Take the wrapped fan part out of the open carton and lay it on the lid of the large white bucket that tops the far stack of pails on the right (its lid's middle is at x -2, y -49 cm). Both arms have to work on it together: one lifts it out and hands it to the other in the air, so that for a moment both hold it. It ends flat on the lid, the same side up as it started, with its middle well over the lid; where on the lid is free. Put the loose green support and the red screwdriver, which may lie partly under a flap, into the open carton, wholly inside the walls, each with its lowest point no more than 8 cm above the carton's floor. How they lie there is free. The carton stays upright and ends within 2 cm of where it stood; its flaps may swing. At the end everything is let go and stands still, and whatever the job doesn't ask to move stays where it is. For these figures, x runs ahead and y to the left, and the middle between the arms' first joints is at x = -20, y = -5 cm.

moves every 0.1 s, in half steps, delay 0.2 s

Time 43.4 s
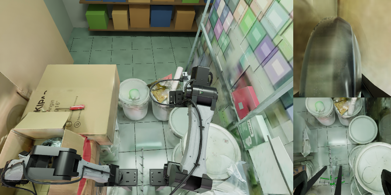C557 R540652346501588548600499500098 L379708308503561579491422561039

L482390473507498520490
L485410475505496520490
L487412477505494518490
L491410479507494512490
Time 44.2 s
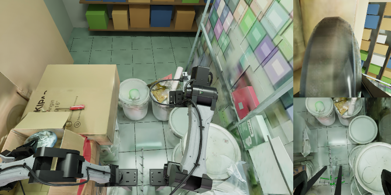C557 R540652346501588548600499500098 L378681306498549587492413548039

L509418547512498509490
L516438567506504506490
L524460574502506500490
R497504514506506508492 L532482572498506492490
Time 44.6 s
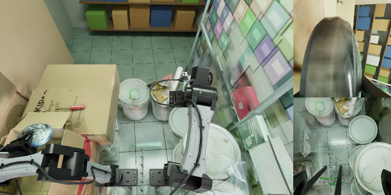C557 R540652346501588548600499500098 L378670309495543590496410543039

R494506528511512517492 L534498570497504490490
R488512535515514523484 L534504568495504490490
R484516531512516529484 L540502566495502488490
R484514529514518531487 L542500565497502490490
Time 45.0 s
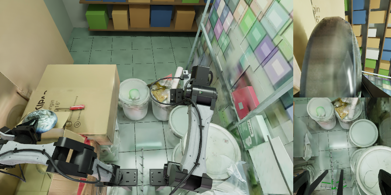C557 R540652348500585552600501498090 L381665324499539592505408539039

R484512527514518531494 L542500561495502490490
R484510525514516533500 L547502559495502488490
R487510523512516535500 L547502559495502490490
R487510523512516535500 L545504557494500492490
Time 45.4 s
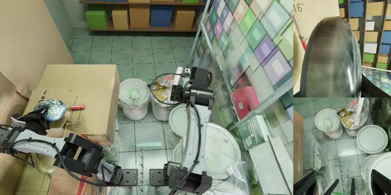C557 R538654356494579561598515491071 L389663339507535593507407535039

R485510523512514537500 L547504555494500492490
R483510521512514537500 L549508551494500492490
R483510519512512537500 L547510549492498494490
R483510515512512537500 L547510547492498496490
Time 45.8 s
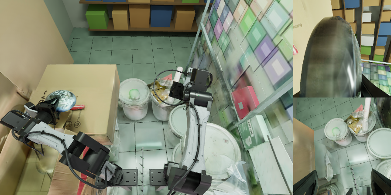C557 R537655362487572568594531485071 L399662350516531594509405530039

R485508513510510539500 L547510547494498496490
R485508511510510539500 L545512545494498498490
R483508511510508539500 L548514543494496496490
R481508509510506539500 L548514541494496498490
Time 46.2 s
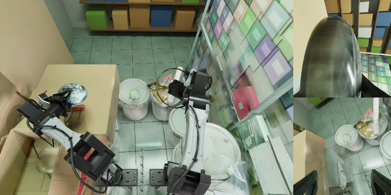C557 R535656367480563575587547483071 L410662360526528593510404526039

R482508507508506539500 L548512539494494498490
R482508503508504541500 L548512537496494498490
R482508501508502541500 L550514535496494500490
R482508499506502540500 L548514535496494498490
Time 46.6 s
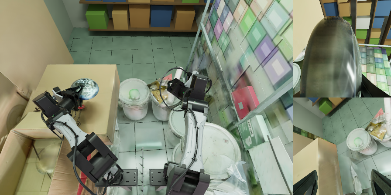C557 R533657370473553580577562484071 L423663368535524591510403522039

R480510495506500540500 L550514533496494500490
R481510491504498542500 L550514531498494500490
R481510489504498540500 L548514529498492500490
R479510485504494540500 L549512525498492500490
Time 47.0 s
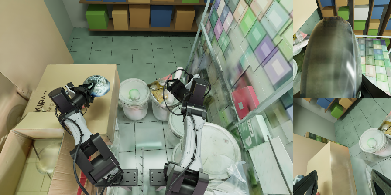C557 R531658372466542584564576488071 L437664373544521587511402518039

R477512481502492542500 L551512525500492500490
R477514479502492542500 L549510523500490500490
R473514474500490542500 L551510519500490498490
R474516470498488540500 L551510517500490498490
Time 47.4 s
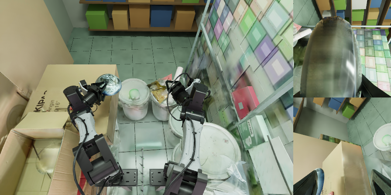C557 R529659371458531585549587493071 L451666376552518583511402514039

R474516468498488540500 L549508517502490498490
R472518464496484538500 L549506513502490496490
R468524458494482540500 L550504509502490494490
R466524458494482538500 L550502507502490494490
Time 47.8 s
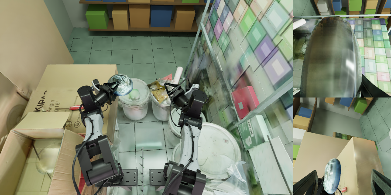C557 R525660368449519584533594499071 L466667377560514578510401510039

R461526456490480535500 L550500503502490492490
R459528455488478535500 L550498501504490492490
R455528455488476533500 L546498501502490492490
R450528469486480527500 L546496497503490490490
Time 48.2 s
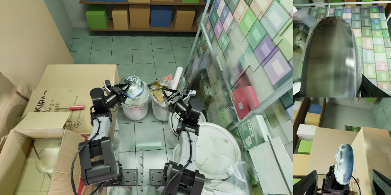C557 R521663363440509580517599502071 L480668374569509572507400506039

R443526485485482523500 L547494493503488488490
R442522495487484517500 L545494491503488488490
R449524517487492513500 L516494505501482490490
R458522530490498507500 L489494519498476494490
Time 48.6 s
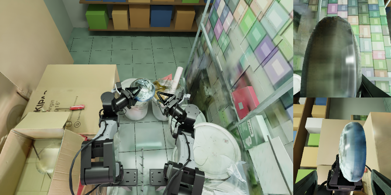C557 R513664359431502572505600502071 L494668369576504565503400502039

R466516538492504506500 L472492528500472496490
R484504531498508502500 L470492528502474498490
R488492529502508500500 L472492526502474498490
R488484531506506500500 L472494526500476498490
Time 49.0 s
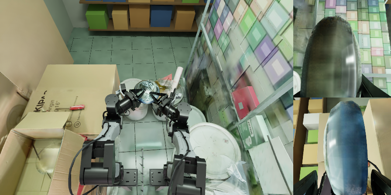C557 R505669361427504569501600495071 L498668367578502563500400503039

R484482531506504500500 L475494525500476500490
R488482529504504500500 L479494521502480500490
R488482525504506498500 L481496517502484500490
R489482523506504498500 L487500513500488500490
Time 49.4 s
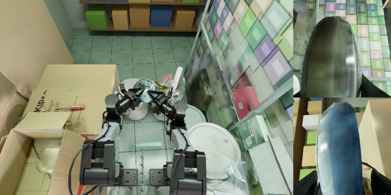C557 R502670365428504569500600495071 L497668369574502567500400503039

R489486523504504498500 L492500508500492500490
R490488525 L496502504
R493486520506504498500 L498500500
R497486516506504498500
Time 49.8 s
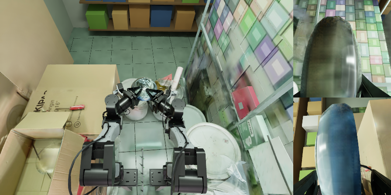C557 R500669367428504570500600494071 L495667371570501571500400502039

R499486512506504498500
R499484510506502498500
R497484510506502498492
R497484510506502498492
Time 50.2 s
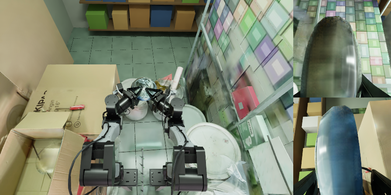C557 R500669368429504570500600494071 L494667371570501572500400502039

R500488508504502498484
R500494506504502498484
R500498504502500500484
R500500502502500500484
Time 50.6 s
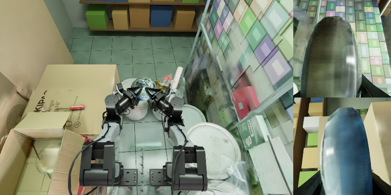C557 R500668369429503571501600496053 L494667371570501572500400502038

R500502500500500500484
R500504500498500500484
R500502498498500500484
R500502498498500500492
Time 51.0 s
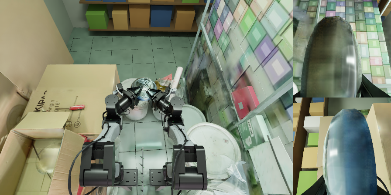C557 R499667369430502571501600497037 L494667371569501572500400502038

R500502498500500500492
R500502498500500500492
hold
hold
